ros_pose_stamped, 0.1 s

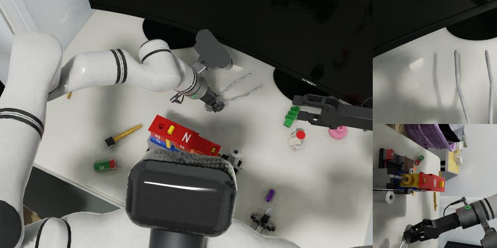R 345 -204 282, 26 88 -38, 5 38 92, 52. L 442 -33 97, 29 -36 -89, -77 -64 1, 28. Camera -44 -20 981, 42 5 -91, 13 -99 0
right_pose: {position: {x: 0.3447, y: -0.2038, z: 0.2819}, orientation: {x: 0.096, y: 0.826, z: 0.547, w: 0.097}}
right_gripper: {position: 0.0518}
left_pose: {position: {x: 0.4424, y: -0.0329, z: 0.0971}, orientation: {x: 0.881, y: -0.409, z: 0.214, w: 0.104}}
left_gripper: {position: 0.0284}

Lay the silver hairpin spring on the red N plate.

right_pose: {position: {x: 0.3447, y: -0.2038, z: 0.2818}, orientation: {x: 0.097, y: 0.826, z: 0.547, w: 0.097}}
right_gripper: {position: 0.0516}
left_pose: {position: {x: 0.4147, y: 0.0012, z: 0.1378}, orientation: {x: 0.824, y: -0.523, z: 0.184, w: 0.119}}
left_gripper: {position: 0.0000}
